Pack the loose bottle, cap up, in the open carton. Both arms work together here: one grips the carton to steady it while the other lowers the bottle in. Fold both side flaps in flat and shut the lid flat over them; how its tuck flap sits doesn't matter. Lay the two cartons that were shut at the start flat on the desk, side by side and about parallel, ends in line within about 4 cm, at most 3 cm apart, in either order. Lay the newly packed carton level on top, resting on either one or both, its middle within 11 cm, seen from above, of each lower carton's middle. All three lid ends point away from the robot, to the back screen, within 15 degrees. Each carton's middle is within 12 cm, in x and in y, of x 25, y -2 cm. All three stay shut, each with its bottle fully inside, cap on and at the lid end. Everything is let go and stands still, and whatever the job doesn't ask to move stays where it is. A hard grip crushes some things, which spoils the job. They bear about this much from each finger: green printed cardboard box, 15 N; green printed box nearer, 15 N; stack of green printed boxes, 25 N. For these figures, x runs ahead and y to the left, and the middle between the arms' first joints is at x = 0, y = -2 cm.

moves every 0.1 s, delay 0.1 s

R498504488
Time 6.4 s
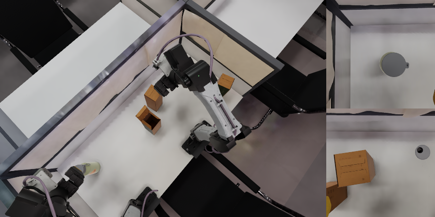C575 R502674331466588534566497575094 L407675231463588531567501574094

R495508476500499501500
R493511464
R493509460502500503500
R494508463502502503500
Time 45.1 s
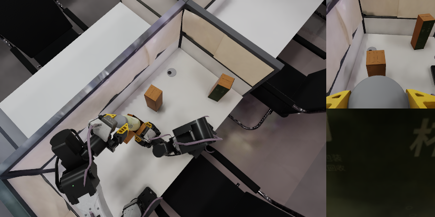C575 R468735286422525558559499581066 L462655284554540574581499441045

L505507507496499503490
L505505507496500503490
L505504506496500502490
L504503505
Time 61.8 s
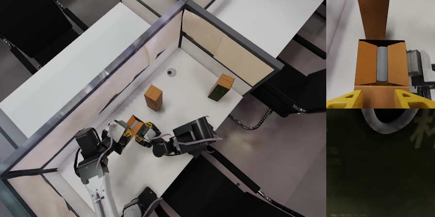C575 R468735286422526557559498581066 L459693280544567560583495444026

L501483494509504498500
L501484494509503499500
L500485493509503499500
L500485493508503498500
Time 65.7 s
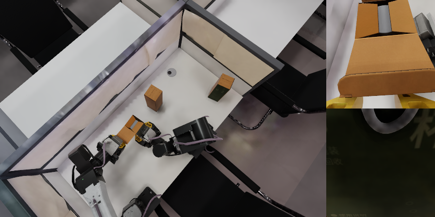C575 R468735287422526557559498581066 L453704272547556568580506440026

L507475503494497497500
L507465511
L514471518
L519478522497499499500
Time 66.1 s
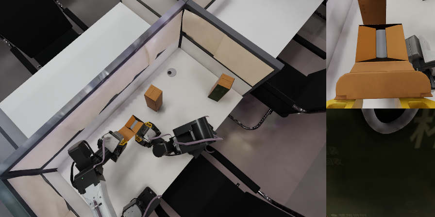C575 R468735287422526557559498581066 L456695275548557567581502441026

L522492528496498498500
L521504532495497498500
L519520530493496497500
L516529527492496498500
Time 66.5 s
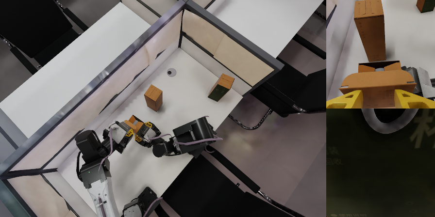C575 R468735287422526557559498581066 L463688284549555568579504439026

L511533519492496498500
L509540512491496498500
L506542505491496498500
L505542500491497498500
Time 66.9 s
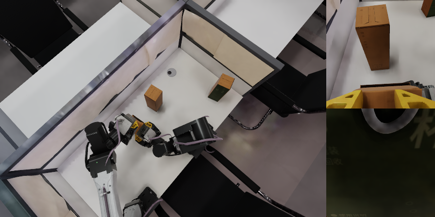C575 R468735287422526557559498581066 L467692291548554569580505440026

L503535498491498498500
L503530497492499499500
L502514496493499499500
L500501493493499499500
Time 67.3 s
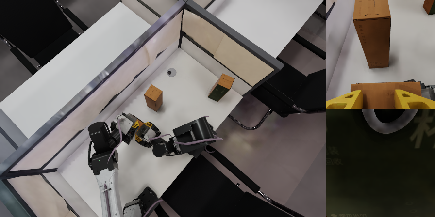C575 R468735287422526557559498581066 L467695291548555568581502441026

L492491483494499500500
L483477478
L480479476
L485483480505502502500
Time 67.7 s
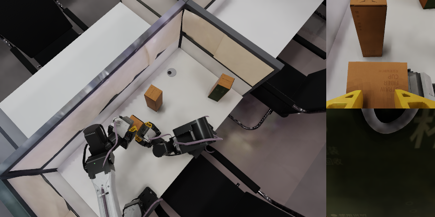C575 R468735287422526557559498581066 L464693285548560564582495444026

L491490484504503502500
L494495487502504501500
L495496489502503501500
L496495492503503502500
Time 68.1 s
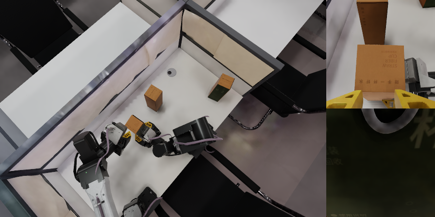C575 R468735287422526557559498581066 L460690279547560565582496444026

L498496492503503501500
L498496493502502501500
L498496492
L497496492
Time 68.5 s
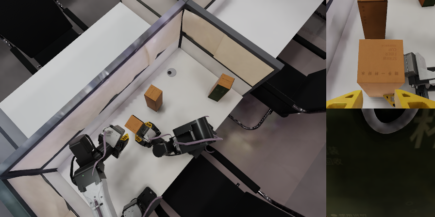C575 R468735287422526557559498581066 L458690277547559565582497443026

L498496494
L500497497502502501500
L502498498
L502498498
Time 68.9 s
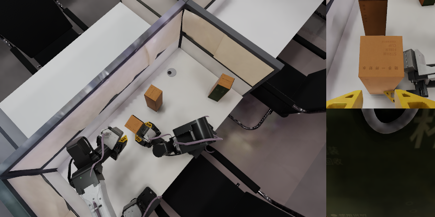C575 R468735287422526557559498581066 L457689276547559566582498443026

L502499498
L502499499
L502499499
hold
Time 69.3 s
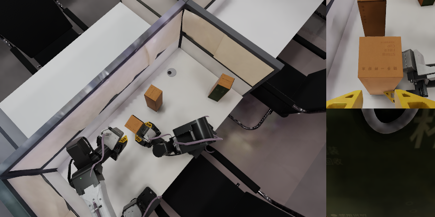C575 R468735287422526557559498581066 L457689275548558566581499442026

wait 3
L502502502
L504502505
L505503507
L505504508498500500500
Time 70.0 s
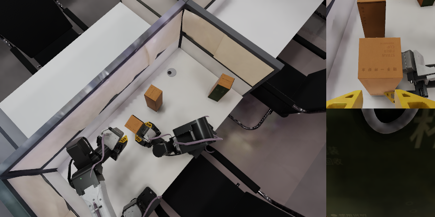C575 R468735287422526557559498581066 L457688276548558566581500442026

L506506508497499500500
L504507509496499501500
L503508511496498501500
L502508512496498501500
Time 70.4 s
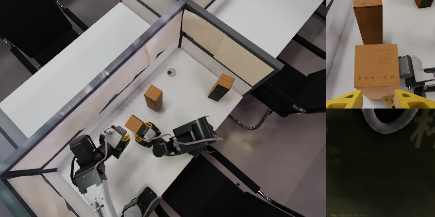C575 R468735287422526557559498581066 L460688277549558565580500440026

L502509512496497501500
L500509510496497501500
L500509510496497501500
L500509511496498500500
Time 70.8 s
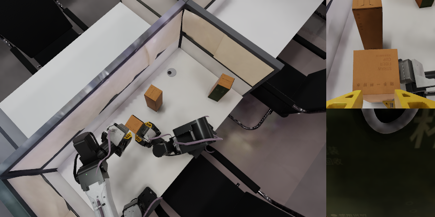C575 R468735287422526557559498581066 L461688279548559565580500440026

L502510513496498501500
L502510513496498501500
L502509513496498501500
L501508513497497501500
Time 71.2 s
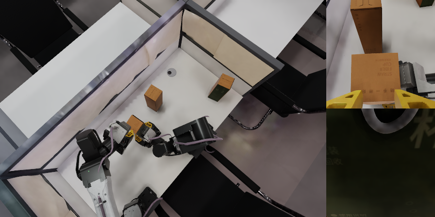C575 R468735287422526557559498581066 L463689281548560564580500440026

L501508513497497501500
L502509512496497501500
L502510513496498501500
L502510514496498501500
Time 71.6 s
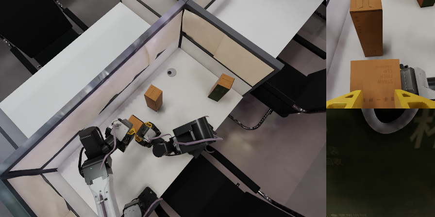C575 R468735287422526557559498581066 L465689283548561564580500440026

L502509514496497501500
L502509513496497501500
L502509513496497502500
L501511513496497502500
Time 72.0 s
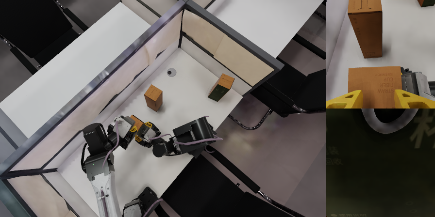C575 R468735287422526557559498581066 L466690286547562563580499440026

L501511513497497502500
L501512513497497502500
L502512512496498501500
L502513512495498501500
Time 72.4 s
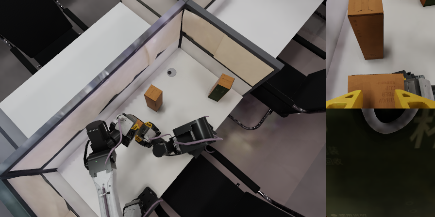C575 R468735287422526557559498581066 L468691288546563562580500440026

L502512513496498502500
L501511511497497502500
L500512510497497502500
L499515508496497502500
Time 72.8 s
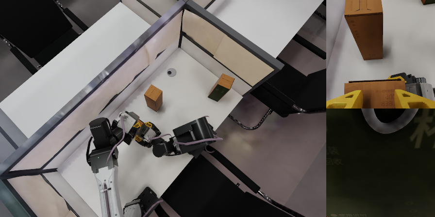C575 R468735287422526557559498581066 L469693290546564561580500440026

L499516507495497502500
L499518507495498502500
L498519507496498502500
L498519506496498501500
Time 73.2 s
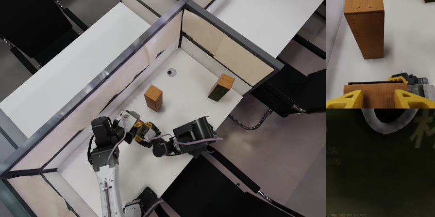C575 R468735287422526557559498581066 L469694291545566561580500440026

L499519504496498501500
L500521503495498501500
L500523502495498501500
L500525501494498500500
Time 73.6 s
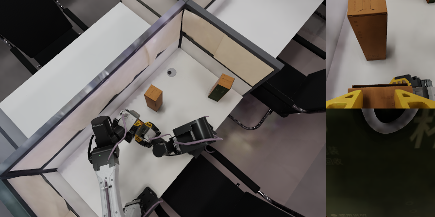C575 R468735287422526557559498581066 L469694292544565562580502441026

L500527500494498500500
L500526500494498500500
L500525499493498500500
L500523499493498500500
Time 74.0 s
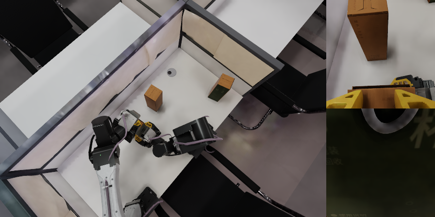C575 R468735287422526557559498581066 L469695292544565562580502441026

L500523500494498500500
L500523500494498500500
L500523499493498500500
L500519499494498500500
L499511500497499500500
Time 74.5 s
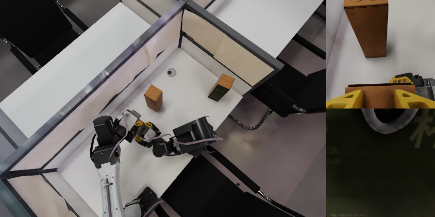C575 R468735287422526557559498581066 L469698292544567560581500441026

L499505500
L500505499
L499505499
L499505499
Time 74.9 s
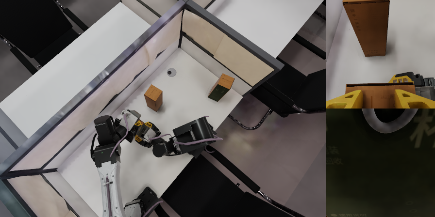C575 R468735286422526557559498581066 L469699292543567560581500441026

L500505499
L500504499
L500504499
L500504499
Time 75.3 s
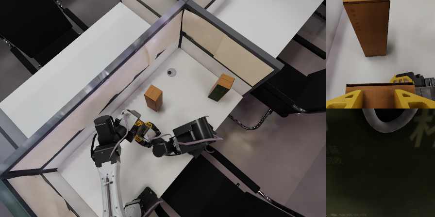C575 R468735286422526557559499581066 L469699292543567560581500441026

L500504499
L500504499
L498492496499499499500
L496481493500499498500
L488473484503500497500
L483468478506500497500
L481465479510500498500
L485465481513502499500
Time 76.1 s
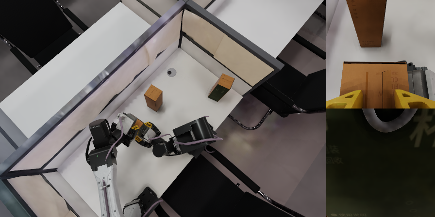C575 R468735286422526557559498581066 L465699287544569557583493444026

L490466481513504498500
L493469482513505498500
L495471486513505499500
L497472488512505500500
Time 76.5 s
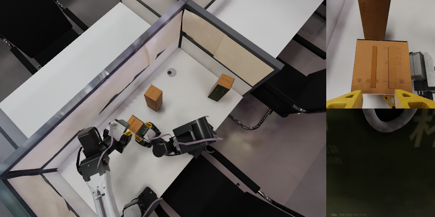C575 R468735286422526557559498581066 L460696281545566560583493445026

L499473490512505500500
L499473492512504500500
L499474492511504500500
L499474491511503500500
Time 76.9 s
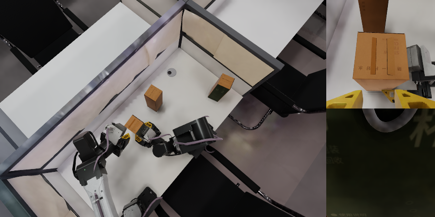C575 R468735287422526557559498581066 L458695278546565561583493444026

L499474492511503500500
L500474493511503501500
L502474496510503501500
L503476497510503501500
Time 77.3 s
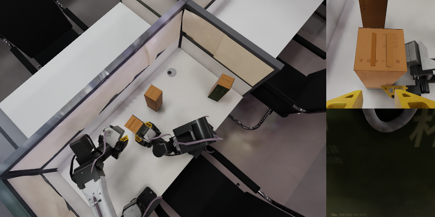C575 R468735287422526557559498581066 L457695276547563561583493444026

L503476498510503501500
L502476498510503501500
L502476499509502501500
L502479499508502501500
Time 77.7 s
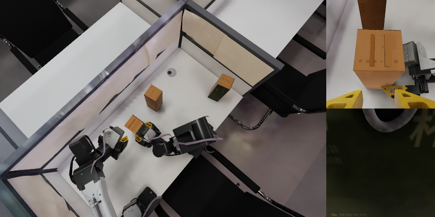C575 R468735287422526557559498581066 L457693275547562563582495443026

L502484501506502500500
L500489502504501500500
L499492502
L498494502
